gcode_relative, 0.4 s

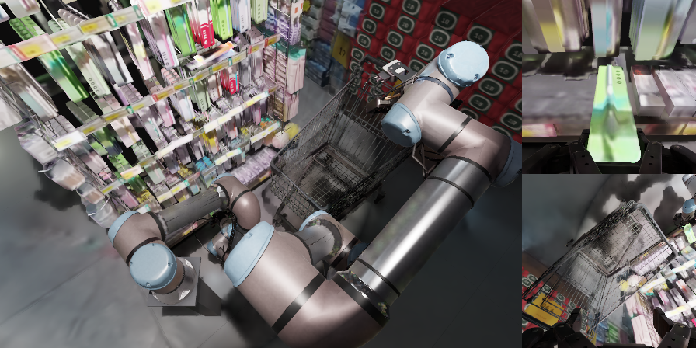R 372 -365 1230, 49 -2 -87, 2 100 -1, 88. L 488 285 262, 59 46 -66, 61 -79 0, 60. Camera -189 -16 1797, 54 2 -84, 0 -100 -2

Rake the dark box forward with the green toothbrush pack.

T2 G91 G1 X-34.9 Y-22.1 Z81.7 A-7.2 B-3.7 C9.7 S39.4
